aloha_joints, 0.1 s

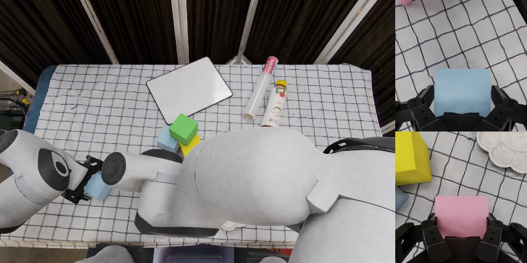R joints 18 19 36 -138 -38 138 112, 278 92 51, 10 -27 -96, -95 -32 -1, 59. L joints 0 -6 25 -170 -17 151 108, 250 339 52, -11 -26 -96, -93 38 0, 85. Camera 147 3 839, 37 2 -93, 7 -100 1
[-0.002, -0.111, 0.439, -2.969, -0.298, 2.642, 1.888, 1.00, 0.310, 0.331, 0.626, -2.414, -0.669, 2.401, 1.953, 0.70]

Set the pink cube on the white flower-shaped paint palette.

[0.060, -0.272, 0.419, -3.014, -0.136, 2.547, 1.756, 1.00, 0.265, 0.246, 0.673, -2.454, -0.576, 2.392, 1.883, 0.23]
